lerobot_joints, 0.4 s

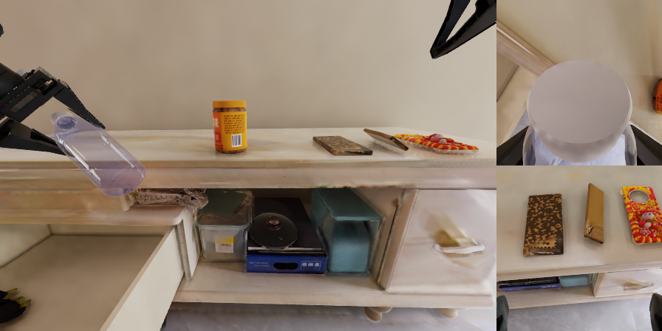R joints -14 56 64 -44 -8 -6, 296 -269 167, 81 -6 -59, -7 -100 0, 97. L joints 27 84 68 -48 35 -23, 347 283 59, 58 -36 -73, 44 -62 65, 61. Camera 54 -6 105, 95 3 -32, 3 -100 -2
{"right_j1.pos": -13.9, "right_j2.pos": 56.0, "right_j3.pos": 64.0, "right_j4.pos": -44.4, "right_j5.pos": -7.8, "right_j6.pos": -5.9, "right_grip.pos": 99, "left_j1.pos": 26.7, "left_j2.pos": 84.2, "left_j3.pos": 67.9, "left_j4.pos": -47.6, "left_j5.pos": 35.5, "left_j6.pos": -22.8, "left_grip.pos": 62}

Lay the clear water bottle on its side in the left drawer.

{"right_j1.pos": -13.9, "right_j2.pos": 56.0, "right_j3.pos": 64.0, "right_j4.pos": -44.4, "right_j5.pos": -7.8, "right_j6.pos": -5.9, "right_grip.pos": 99, "left_j1.pos": 34.1, "left_j2.pos": 85.6, "left_j3.pos": 62.1, "left_j4.pos": -47.5, "left_j5.pos": 41.4, "left_j6.pos": -25.5, "left_grip.pos": 41}
